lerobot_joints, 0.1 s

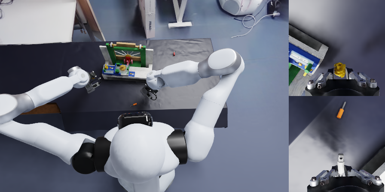R joints 55 62 -107 116 30 -31 -36, 405 -85 67, 21 8 -97, 75 63 21, 16. L joints 109 36 -57 -113 22 -1 40, 516 291 130, 47 3 -88, -36 92 -16, 27. Camera -28 -21 1167, 34 -2 -94, -9 -100 -1
{"right_j1.pos": 54.6, "right_j2.pos": 62.5, "right_j3.pos": -106.5, "right_j4.pos": 116.4, "right_j5.pos": 30.2, "right_j6.pos": -31.4, "right_j7.pos": -36.4, "right_grip.pos": 17, "left_j1.pos": 109.5, "left_j2.pos": 35.6, "left_j3.pos": -56.8, "left_j4.pos": -113.3, "left_j5.pos": 21.9, "left_j6.pos": -1.3, "left_j7.pos": 39.6, "left_grip.pos": 30}

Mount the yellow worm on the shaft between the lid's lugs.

{"right_j1.pos": 54.1, "right_j2.pos": 59.7, "right_j3.pos": -105.9, "right_j4.pos": 120.9, "right_j5.pos": 27.7, "right_j6.pos": -30.9, "right_j7.pos": -30.6, "right_grip.pos": 0, "left_j1.pos": 106.4, "left_j2.pos": 32.7, "left_j3.pos": -57.9, "left_j4.pos": -112.6, "left_j5.pos": 21.6, "left_j6.pos": -7.6, "left_j7.pos": 35.0, "left_grip.pos": 0}
